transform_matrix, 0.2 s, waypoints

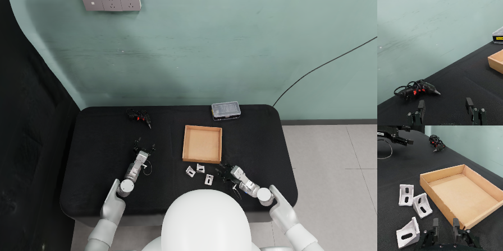R 446 -146 76, 66 68 -32, 75 -64 18, 24. L 579 224 96, 95 -30 -12, -32 -89 -33, 70. Camera -5 44 1288, 50 -3 -87, -3 -100 2
right matrix: 0.079 0.749 0.657 0.446 0.359 -0.636 0.682 -0.146 0.930 0.182 -0.320 0.076; gripper: 0.024
left matrix: 0.005 -0.320 0.948 0.579 -0.346 -0.890 -0.298 0.224 0.938 -0.326 -0.115 0.096; gripper: 0.070

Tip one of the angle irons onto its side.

right matrix: 0.090 0.805 0.587 0.436 0.374 -0.573 0.729 -0.141 0.923 0.154 -0.352 0.074
